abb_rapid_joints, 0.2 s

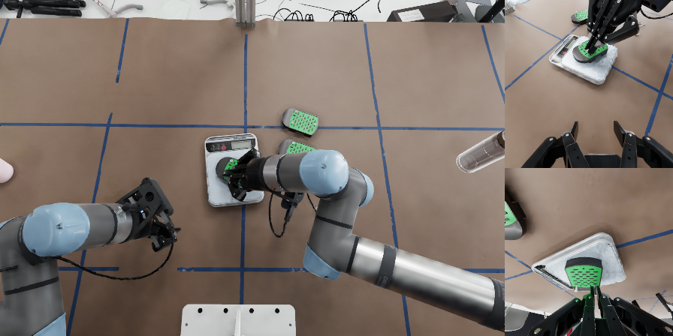R joints 25 -55 81 -34 100 193, 427 29 73, 23 61 -76, -93 36 0, 9. L joints -18 -102 -109 -124 -92 -24, 319 175 55, 21 -31 -93, -82 -57 0, 71. Camera 192 -21 786, 33 -1 -94, 0 -100 1
T_ROB_R: MoveAbsJ [24.5,-55.0,81.3,-34.2,99.9,193.4], vmax, fine, tool0;
T_ROB_R: g_MoveTo 8.7;
T_ROB_L: MoveAbsJ [-18.1,-102.0,-108.9,-123.8,-92.1,-24.4], vmax, fine, tool0;
T_ROB_L: g_MoveTo 71.3;

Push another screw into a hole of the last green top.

T_ROB_R: MoveAbsJ [26.3,-55.8,86.0,-42.3,104.5,189.5], vmax, fine, tool0;
T_ROB_R: g_MoveTo 21.4;
